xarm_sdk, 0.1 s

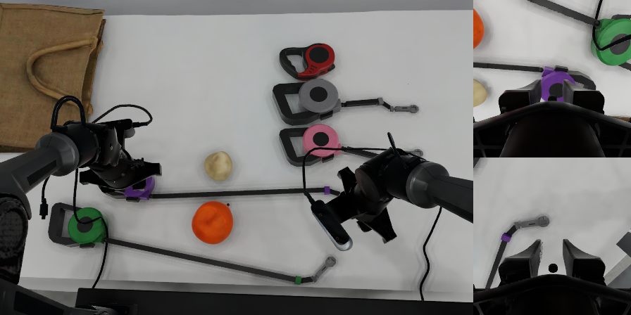R 226 -143 66, -1 -2 -100, -86 -52 2, 30. L 266 294 90, 4 3 -100, -16 99 3, 30. Camera 10 15 864, 38 9 -92, 5 -100 -7
right.set_servo_cartesian([226.2, -143.1, 66.4, 178.9, -0.4, -58.9])
right.set_gripper_position(252)
left.set_servo_cartesian([266.5, 294.4, 90.0, 178.4, 2.6, -171.1])
left.set_gripper_position(258)

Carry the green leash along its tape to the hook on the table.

right.set_servo_cartesian([204.3, -131.1, 63.1, 178.6, 0.3, -56.0])
right.set_gripper_position(258)
left.set_servo_cartesian([255.6, 327.4, 91.9, 178.7, 2.3, -172.6])
left.set_gripper_position(261)
